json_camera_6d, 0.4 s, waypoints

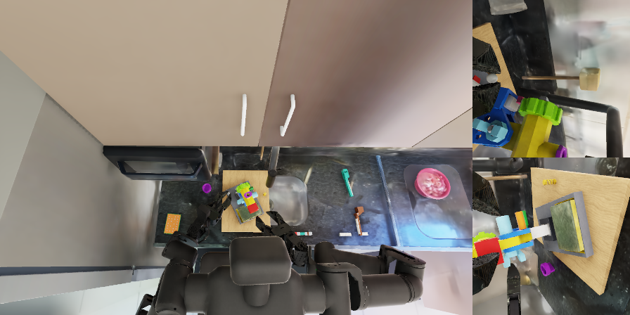R 115 252 1133, -48 -42 77, -88 27 -40, 50. L -39 175 1211, 55 -59 59, 83 48 -29, 13. Camera 1347, 1 -38 -92
{"right": {"position": [0.115, 0.252, 1.133], "rotation": [0.040, 0.867, 0.496, -0.875, 0.270, -0.401], "gripper": 0.050}, "left": {"position": [-0.039, 0.175, 1.211], "rotation": [0.112, -0.650, -0.752, 0.825, 0.482, -0.294], "gripper": 0.013}}

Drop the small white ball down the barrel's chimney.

{"right": {"position": [0.177, 0.262, 1.220], "rotation": [-0.213, 0.961, 0.179, -0.795, -0.064, -0.603], "gripper": 0.040}, "left": {"position": [-0.008, 0.164, 1.107], "rotation": [-0.030, -0.521, -0.853, 0.733, 0.568, -0.373], "gripper": 0.000}}
